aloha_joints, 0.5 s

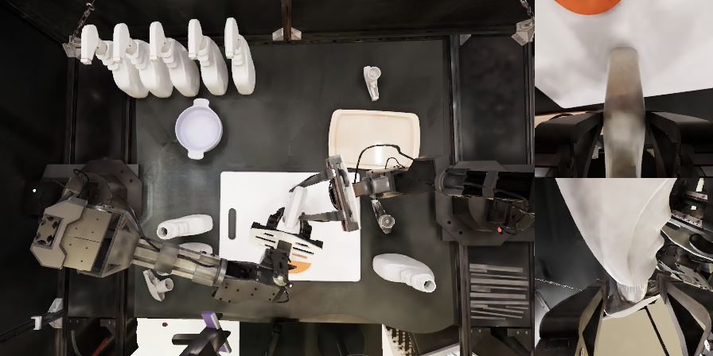R joints -13 6 56 155 73 13, -5 -32 215, -23 96 15, -97 -24 2, 47. L joints -19 31 -11 -146 -76 -104, -32 -22 96, 52 -14 -85, 25 97 -1, 38. Camera 2 -16 856, 7 7 -100, 1 -100 -7
[-0.326, 0.543, -0.194, -2.548, -1.333, -1.817, 0.66, -0.222, 0.102, 0.970, 2.701, 1.271, 0.226, 0.81]

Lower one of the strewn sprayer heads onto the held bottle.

[-0.326, 0.543, -0.194, -2.547, -1.333, -1.817, 0.00, -0.235, 0.092, 0.991, 2.686, 1.288, 0.230, 0.82]
